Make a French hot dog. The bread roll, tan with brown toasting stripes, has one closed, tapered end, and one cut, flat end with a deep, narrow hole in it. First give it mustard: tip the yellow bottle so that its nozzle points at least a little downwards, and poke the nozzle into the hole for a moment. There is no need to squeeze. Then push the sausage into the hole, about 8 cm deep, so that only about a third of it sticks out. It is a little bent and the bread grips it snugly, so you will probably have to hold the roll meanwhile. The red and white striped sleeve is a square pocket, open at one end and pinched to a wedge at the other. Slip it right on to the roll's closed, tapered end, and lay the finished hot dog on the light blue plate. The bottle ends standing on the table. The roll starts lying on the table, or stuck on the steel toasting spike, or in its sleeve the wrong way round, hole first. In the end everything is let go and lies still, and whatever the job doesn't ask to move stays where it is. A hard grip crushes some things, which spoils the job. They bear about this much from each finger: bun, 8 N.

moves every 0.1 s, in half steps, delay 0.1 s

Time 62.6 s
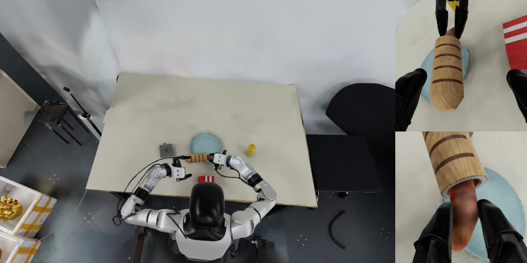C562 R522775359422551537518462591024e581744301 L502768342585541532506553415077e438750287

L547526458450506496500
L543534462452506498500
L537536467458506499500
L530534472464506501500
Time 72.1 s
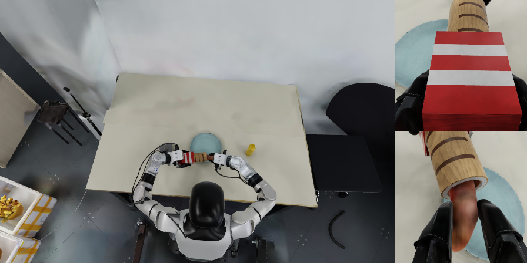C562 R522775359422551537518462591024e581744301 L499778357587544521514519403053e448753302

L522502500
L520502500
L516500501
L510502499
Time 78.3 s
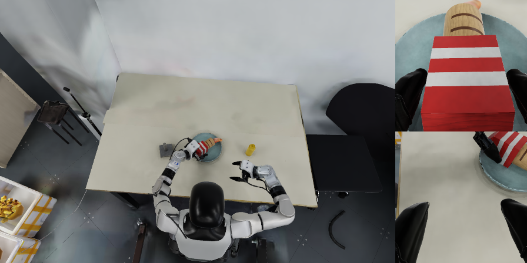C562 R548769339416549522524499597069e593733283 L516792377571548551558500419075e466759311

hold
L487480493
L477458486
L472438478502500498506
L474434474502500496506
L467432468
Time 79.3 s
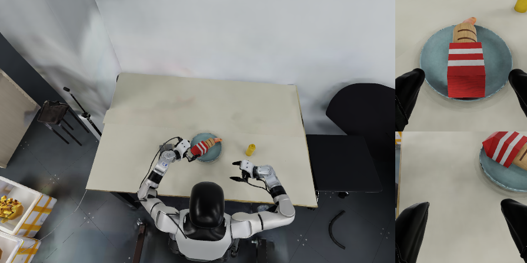C562 R548769339416549522524499597069e593733283 L503773369571548552559502419081e452754305

L489474487
L498492498
L494498500
L494500500
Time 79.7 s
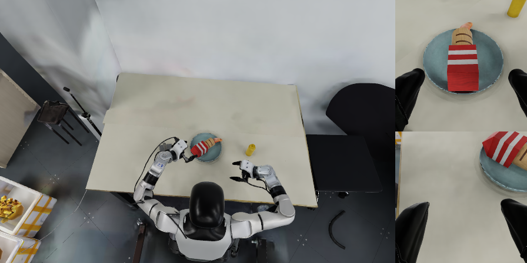C562 R548769339416549522524499597069e593733283 L501768366572547552558501418081e448752304

L494500500
L496500502
hold
hold
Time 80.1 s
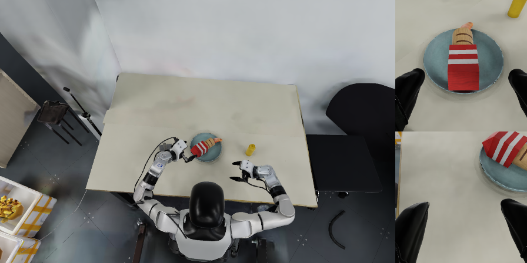C562 R548769339416549522524499597069e593733283 L501768366572547552558501419081e448752304

hold
hold
hold
hold
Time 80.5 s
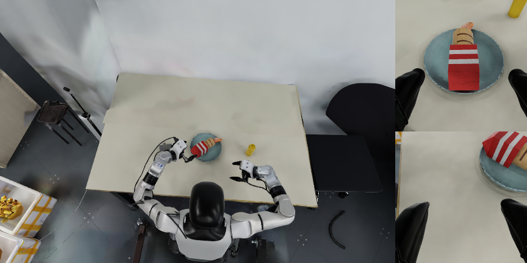C562 R548769339416549522524499597069e593733283 L501768366572547552559500419081e448752304

hold
hold
hold
hold
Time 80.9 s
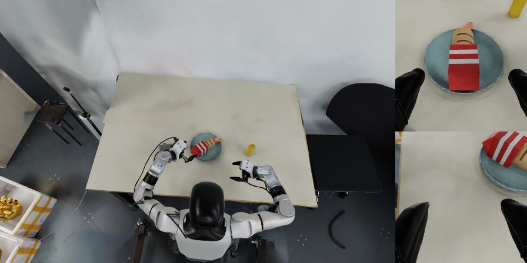C562 R548769339416549522524499597069e593733283 L501768366572547552559500419081e448752304

hold
hold
hold
hold
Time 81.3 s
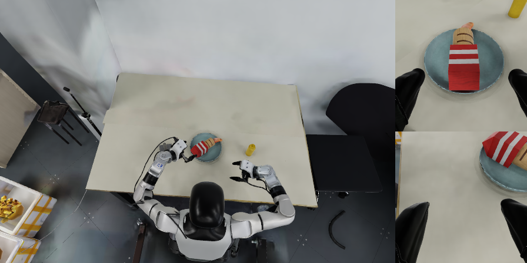C562 R548769339416549522524499597069e593733283 L501768366572547552559500419081e448752304

done
